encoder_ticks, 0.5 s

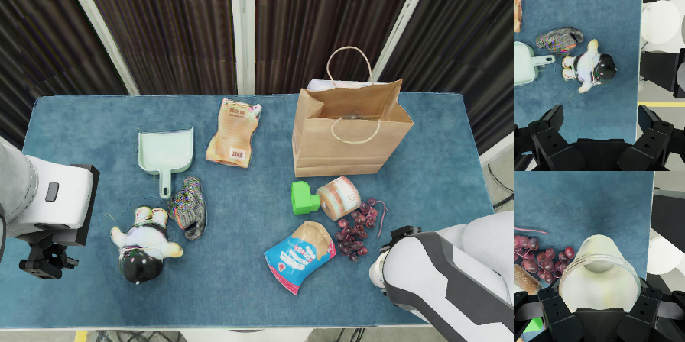R joints 6 -18 -19 -169 17 148 22, 313 -275 121, 0 26 -97, -100 7 2, 68. L joints 0 -41 -1 -154 0 113 45, 330 248 316, 0 0 -100, -100 0 0, 85. Camera 213 -29 866, 38 2 -93, 3 -100 -1
2121,1846,1827,125,2244,3732,2300,68,2050,1587,2042,300,2049,3332,2555,85

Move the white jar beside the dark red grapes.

2173,2000,1744,137,2386,3833,2032,68,2050,1587,2042,300,2049,3332,2555,85
